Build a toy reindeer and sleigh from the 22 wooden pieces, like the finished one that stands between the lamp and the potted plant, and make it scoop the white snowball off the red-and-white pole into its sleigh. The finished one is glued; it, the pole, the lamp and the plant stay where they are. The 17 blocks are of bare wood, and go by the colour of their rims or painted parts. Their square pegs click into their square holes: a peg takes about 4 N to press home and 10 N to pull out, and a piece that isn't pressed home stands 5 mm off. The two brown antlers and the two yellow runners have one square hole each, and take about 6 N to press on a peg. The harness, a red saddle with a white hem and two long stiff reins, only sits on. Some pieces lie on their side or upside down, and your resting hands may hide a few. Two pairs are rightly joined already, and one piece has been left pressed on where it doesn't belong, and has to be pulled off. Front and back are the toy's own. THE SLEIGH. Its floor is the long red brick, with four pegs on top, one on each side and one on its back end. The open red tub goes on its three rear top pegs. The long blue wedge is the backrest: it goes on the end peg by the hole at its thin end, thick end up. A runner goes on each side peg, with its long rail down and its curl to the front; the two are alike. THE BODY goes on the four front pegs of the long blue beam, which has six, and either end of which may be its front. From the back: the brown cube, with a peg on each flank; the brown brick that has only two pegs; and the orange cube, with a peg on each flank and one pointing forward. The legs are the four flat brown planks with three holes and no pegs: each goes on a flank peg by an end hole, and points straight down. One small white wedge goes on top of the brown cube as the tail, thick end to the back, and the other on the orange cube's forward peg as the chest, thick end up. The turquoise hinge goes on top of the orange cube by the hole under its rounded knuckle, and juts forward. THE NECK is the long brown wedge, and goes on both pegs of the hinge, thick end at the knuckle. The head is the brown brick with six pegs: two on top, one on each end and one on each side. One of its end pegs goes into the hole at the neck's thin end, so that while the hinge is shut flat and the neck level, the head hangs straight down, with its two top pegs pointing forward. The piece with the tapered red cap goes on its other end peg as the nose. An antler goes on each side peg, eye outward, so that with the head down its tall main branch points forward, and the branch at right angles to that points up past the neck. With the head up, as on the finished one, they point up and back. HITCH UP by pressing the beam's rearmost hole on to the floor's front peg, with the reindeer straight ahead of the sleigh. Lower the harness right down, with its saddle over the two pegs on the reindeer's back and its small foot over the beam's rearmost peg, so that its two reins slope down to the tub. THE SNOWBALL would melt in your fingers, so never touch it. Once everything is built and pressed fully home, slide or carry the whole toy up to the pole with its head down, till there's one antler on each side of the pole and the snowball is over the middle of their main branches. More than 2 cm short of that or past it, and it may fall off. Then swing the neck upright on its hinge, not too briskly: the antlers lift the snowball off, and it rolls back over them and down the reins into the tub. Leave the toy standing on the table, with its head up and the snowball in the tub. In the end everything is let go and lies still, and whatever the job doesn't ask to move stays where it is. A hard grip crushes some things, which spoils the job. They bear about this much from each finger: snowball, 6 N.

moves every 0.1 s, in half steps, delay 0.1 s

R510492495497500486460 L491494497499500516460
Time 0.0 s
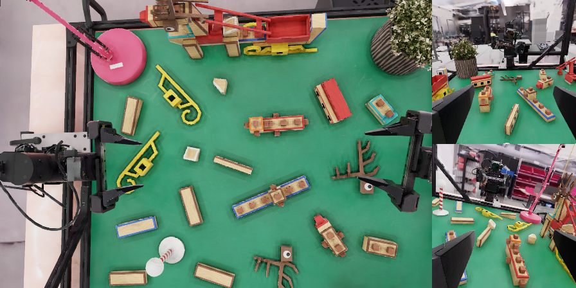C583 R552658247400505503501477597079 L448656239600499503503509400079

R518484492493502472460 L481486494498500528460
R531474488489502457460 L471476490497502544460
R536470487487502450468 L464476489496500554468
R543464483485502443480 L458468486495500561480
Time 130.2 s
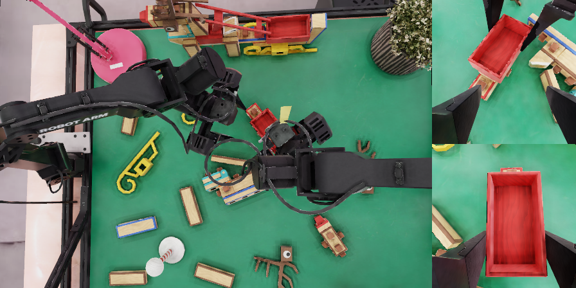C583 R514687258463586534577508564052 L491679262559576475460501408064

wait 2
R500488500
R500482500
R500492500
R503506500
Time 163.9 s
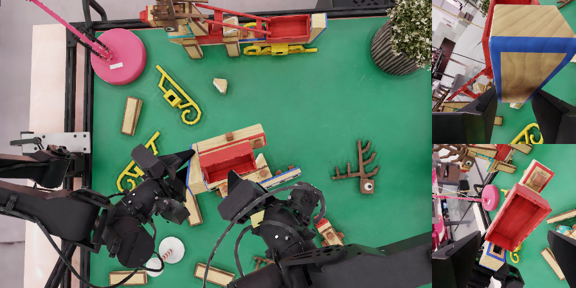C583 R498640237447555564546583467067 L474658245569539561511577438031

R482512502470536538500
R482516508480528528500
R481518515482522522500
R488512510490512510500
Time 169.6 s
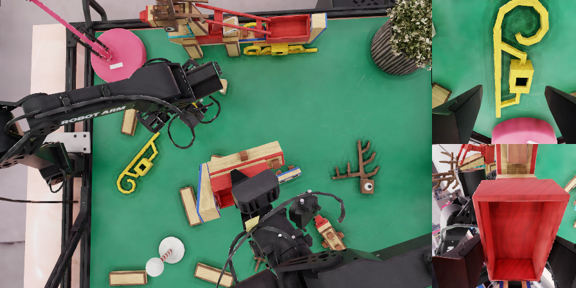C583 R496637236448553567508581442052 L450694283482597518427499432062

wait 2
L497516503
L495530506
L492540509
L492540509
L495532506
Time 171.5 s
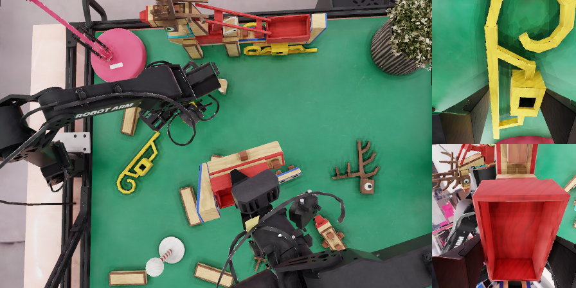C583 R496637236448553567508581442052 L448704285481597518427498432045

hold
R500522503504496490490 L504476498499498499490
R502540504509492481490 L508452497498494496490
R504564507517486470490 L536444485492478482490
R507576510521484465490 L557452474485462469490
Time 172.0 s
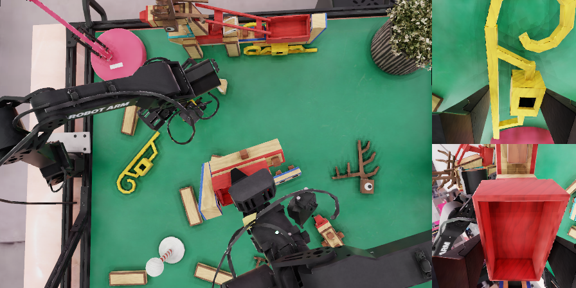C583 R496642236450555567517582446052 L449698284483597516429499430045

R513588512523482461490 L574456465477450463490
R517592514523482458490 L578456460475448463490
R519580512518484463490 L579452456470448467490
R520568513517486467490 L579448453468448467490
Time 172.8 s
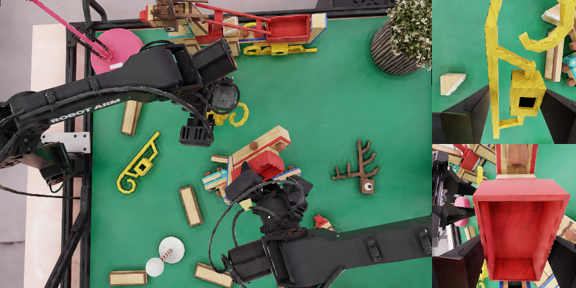C583 R502668241461558571561574473052 L481678266526594479488482402045

L563438452456464483490
L556444454460470487490
L548466460470480494490
L544482467477486495490
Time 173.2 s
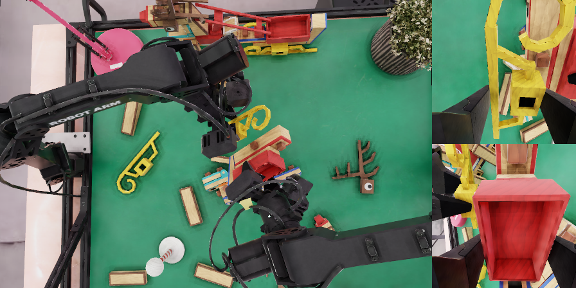C583 R503669241461558571562574473052 L493665256542582462509455411045

L523496484489494498490
L508500494
hold
hold
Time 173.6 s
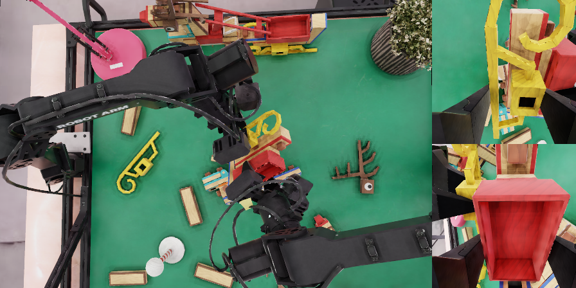C583 R503669241461558571562574473052 L498664253545579458512448415045

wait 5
L499498501499498501490
hold
L501500501
L503504497
L503504497
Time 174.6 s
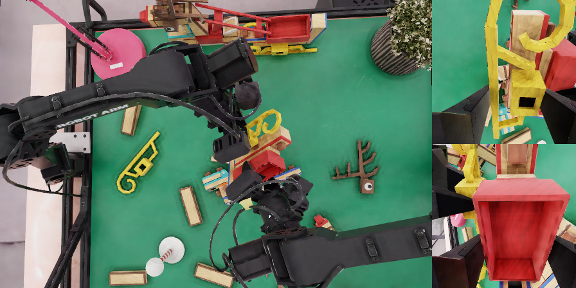C583 R503669241461558571562574473052 L498664253545579458512448416045

L503506497
L504506498
L507504498
L507504498
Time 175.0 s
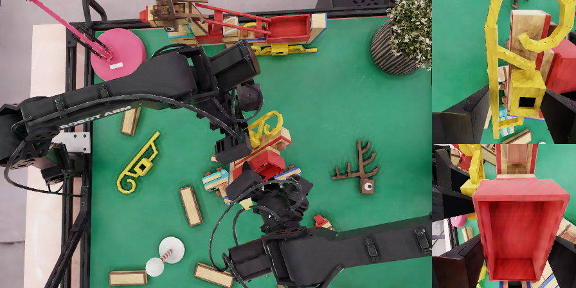C583 R503669241461558571562574473052 L499665252545579458512448416045

L506504500
L504508498
L503510497497500500490
L503506497
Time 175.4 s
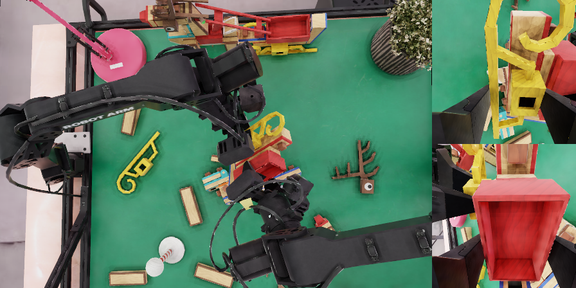C583 R503669241461559571562574473052 L500666252545579457512448416045

L503508497
L506510497
L506512497
R497496500 L507510496
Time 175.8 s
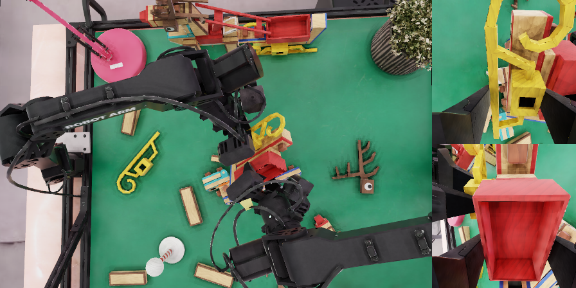C583 R504670241462560571563573472052 L500667252545578457512447416045

R497494500 L507512496497500500490
R497496500 L504512496
L503514497497500500490
L503514497
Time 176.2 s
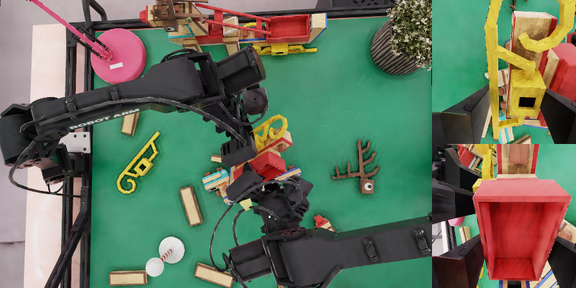C583 R503670240462560571562573472052 L501668251545577456511446417045

R499496501 L503514497497500500490
R499494501 L504514496
R499494501 L500500500
R499494501 L500500500
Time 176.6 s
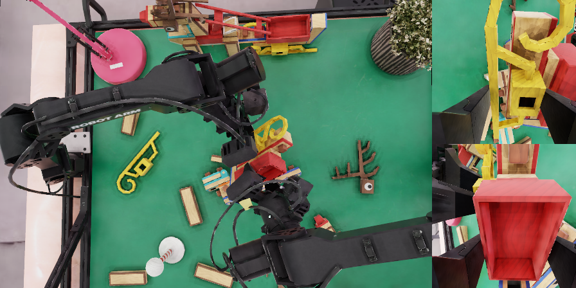C583 R504671240462561570563572472052 L501669251546576455511445417045

R497492503 L500502500
R499494501 L497502500
R499494501
R497494503
R499494501 L499506499
R500496503 L499508499499500499490
R499496501 L501508499
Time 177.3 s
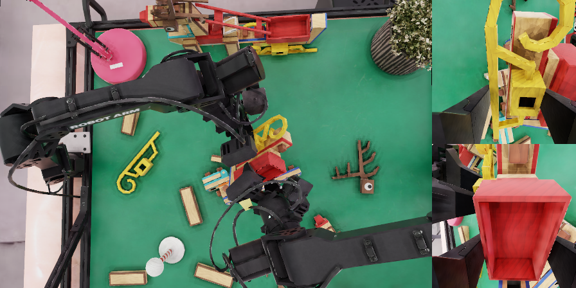C583 R503670240462560570563573472052 L501669251546576455511445417045

L501508499
L499498501503500503490
L495488506504500504490
L496492504
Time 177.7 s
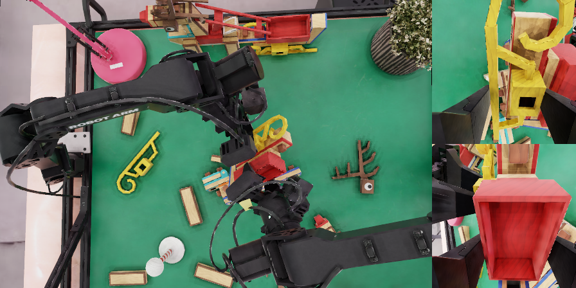C583 R503670240462559571562573473052 L501668251547576455511445417045

hold
hold
hold
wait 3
L500500500500500500514
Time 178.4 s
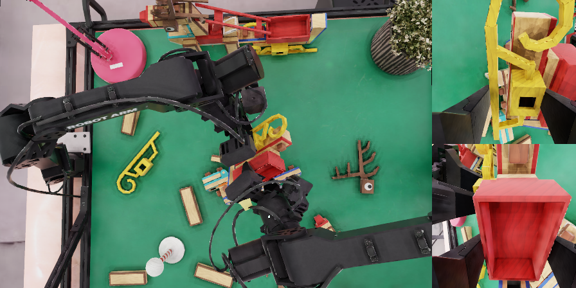C583 R503669241461559571562574473052 L501667251546577456511446417045

L500500500500498500514
L500500500500500500511
R501506501
R501506501 L501496501
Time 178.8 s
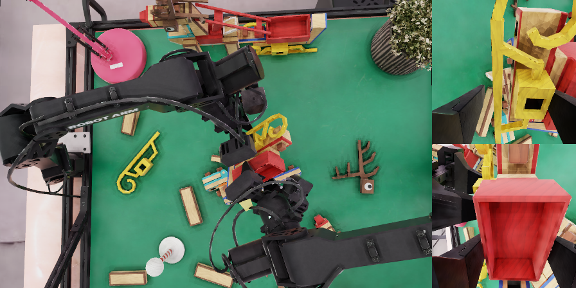C583 R503668241461558572561575473052 L501668251546577456511446417057

hold
hold
L489476512
L477454522
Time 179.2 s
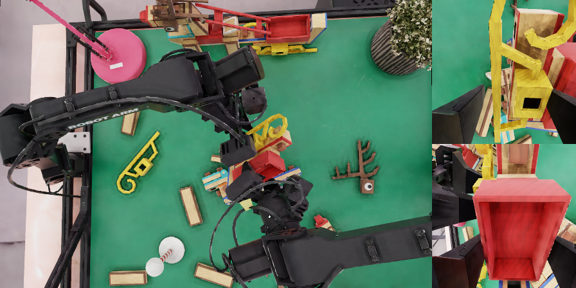C583 R503669241461558571561574473052 L500668251546577456511446417057

L446450499502494513505
L424456470502488524505
L410484441507482531500
L400508431511480535500
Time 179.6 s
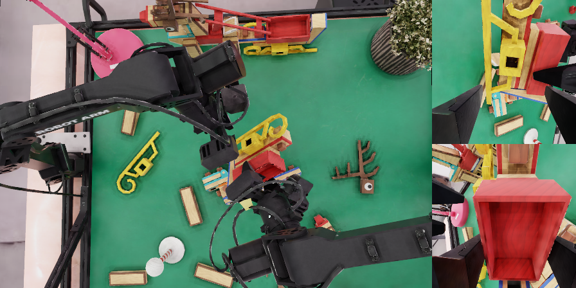C583 R503669241461558571561574473052 L487658248539583461523450416062

L394530429514478535500
L392538437518476530500
L389548449521474525500
L388552459522474523500
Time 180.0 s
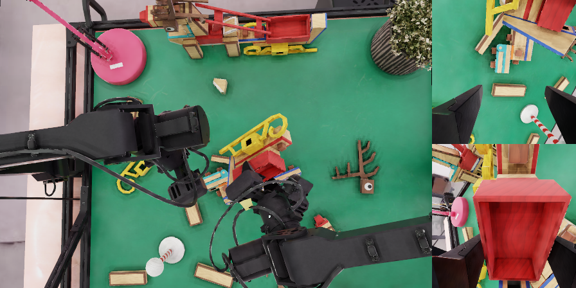C583 R503669241461558571561574473052 L469664236525593475543466417062

L387558474526474519500
L388562486527472515500
L392568501529472507500
L397570511528474505500
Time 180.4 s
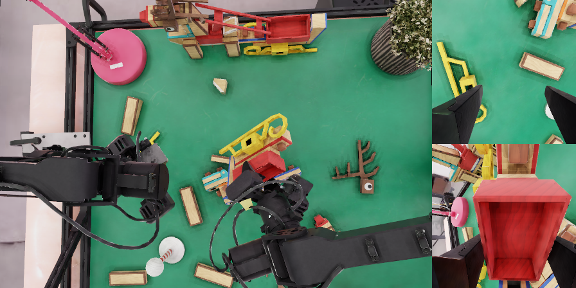C583 R503669241461558571561574473052 L447676231517598496561487422062

L416568517525478499500
L431564521523480496500
L455556521515486495500
L471550519510492495500
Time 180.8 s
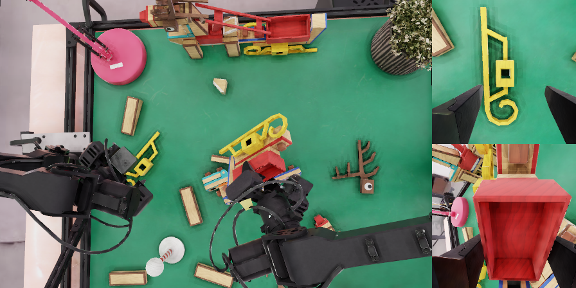C583 R503669241461558571561574473052 L431689235516597515572499431062

L486528512506496497500
L496510504
hold
hold
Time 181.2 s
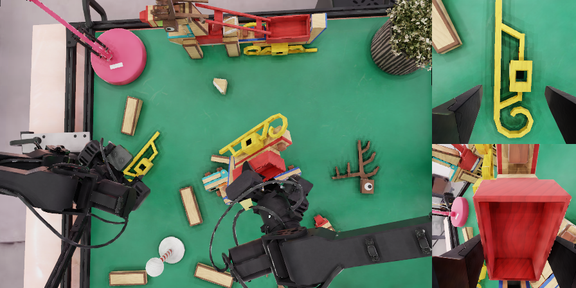C583 R503669241461558571561574473052 L429694237518597519574500432062

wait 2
L504516504
L506530508500502503500
L507538510
L507538507
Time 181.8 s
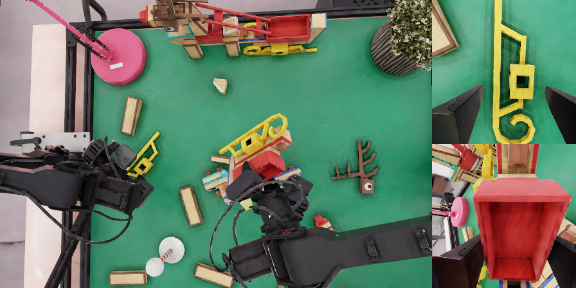C583 R503669241461558571561574473052 L430698238517597519574500432062

L506530505
L504522504
L503514503
L501508501
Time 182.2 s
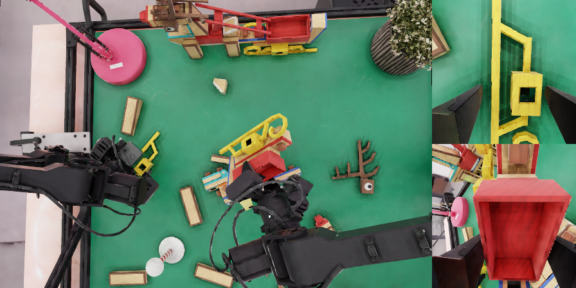C583 R503669241461558571561574473052 L431704239517597519573501432062

L500504500500500500468
L499502499500500500468
L500500500500500500479
L500500500500500500485
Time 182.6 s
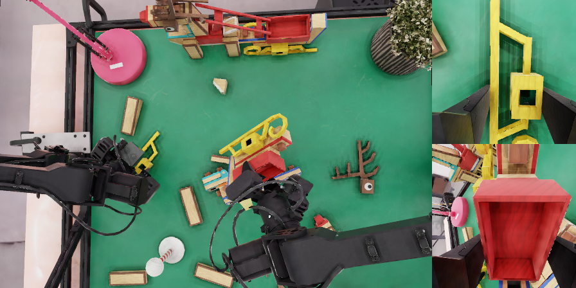C583 R503669241461558571561574473052 L431704239517597519573501432045

L500500500499500499485
L500500500500500500485
hold
hold
hold
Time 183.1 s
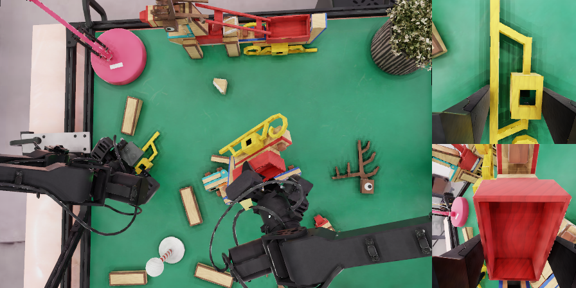C583 R503669241461558571561574473052 L431704239517597519573500432045

hold
R500496497505490488490
R500492497509480478490
R501490496513470466490
R501488493516464460490
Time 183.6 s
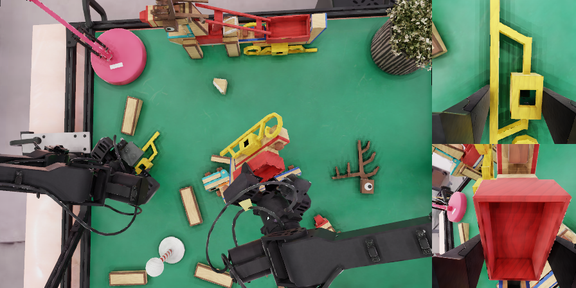C583 R503668241460559570571569482052 L431704239517597519573500432045

R501486490518460457490
R504486490520456455490
R503488491518456454490
R504488493518456454490
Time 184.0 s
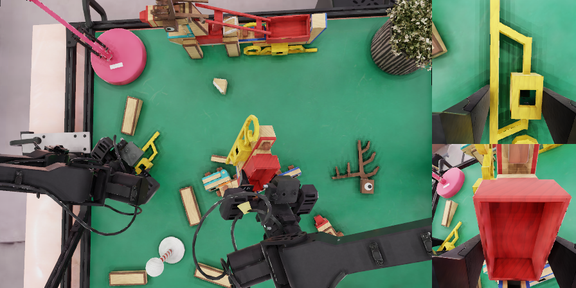C583 R503665239459563566589545512052 L431704239517597519573500432045

R504486493518456457490
R504488493518456457490
R504486493518456457490
R504486493518456457490
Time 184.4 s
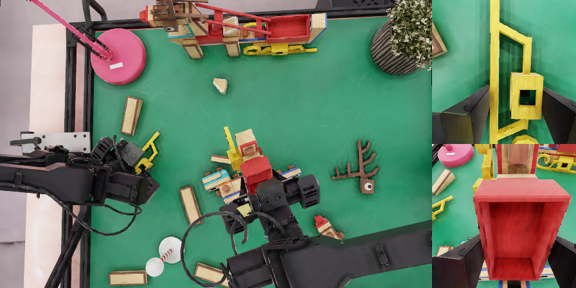C583 R503662238460568561589513543052 L431704239517597519573500432045

R505488494520456455490
R507488493518454457490
R507488493518454457490 L501474499
R505488494520454458490 L504450498
